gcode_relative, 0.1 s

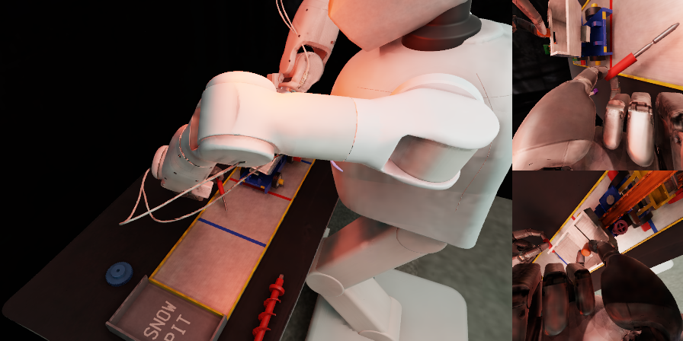R 348 -50 160, 51 -3 -86, -8 -100 -1, 14, tips -49 -82 194, -46 -104 195, -28 -77 96, -8 -81 90, 9 -89 81. L 447 74 84, -55 -58 -60, 68 10 -73, 11, tips -48 83 191, -48 103 192, -29 79 95, -10 81 92, 9 87 82. Camera 94 682 765, 27 -68 -68, -93 -36 0

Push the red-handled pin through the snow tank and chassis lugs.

T1 G91 G1 X0.0 Y0.0 Z0.0 A0.0 B0.0 C0.0 S0.0
T2 G91 G1 X0.3 Y-6.1 Z4.8 A-1.5 B2.0 C1.4 S0.0
